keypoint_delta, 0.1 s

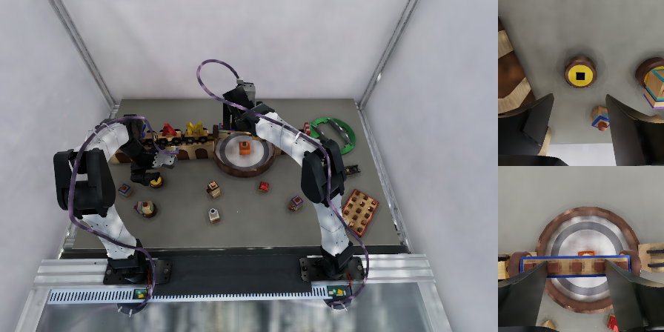R -17 733 659, -6 64 77, 100 7 2, 78. L -348 838 504, 26 97 -1, -2 -1 -100, 71. Camera 902, 1 84 54, 100 -2 0

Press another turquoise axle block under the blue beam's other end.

R502542502550511497468501493 L500500500500500496500500504
